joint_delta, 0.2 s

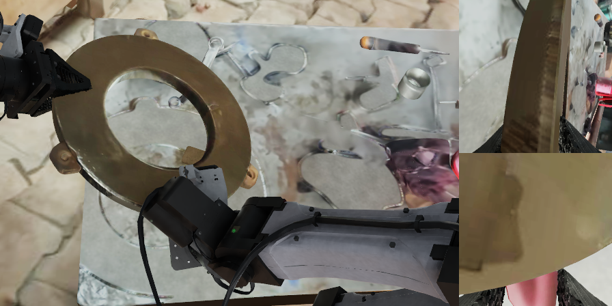R joints 56 71 24 -20 22 43, 186 -74 22, 51 8 -85, 14 -99 -1, 39. L joints 0 99 59 -19 49 -25, 377 98 116, 32 -77 -56, 1 -58 81, 31. Camera -119 2 719, 53 -16 -83, -9 -99 14

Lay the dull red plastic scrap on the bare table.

R523460485459511526495 L500499516556500522469
